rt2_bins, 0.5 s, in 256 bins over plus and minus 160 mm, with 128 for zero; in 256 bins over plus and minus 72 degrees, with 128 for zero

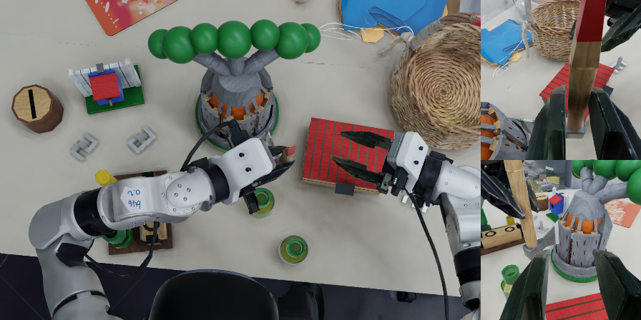R 303 -143 190, 32 94 -14, 95 -32 0, 32. L 282 -66 201, 47 -81 -36, -88 -48 -8, 14. Camera 96 -14 917, 24 2 -97, 7 -100 0

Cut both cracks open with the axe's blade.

0 128 128 128 128 128 128 152 139 127 129 130 126 137 254
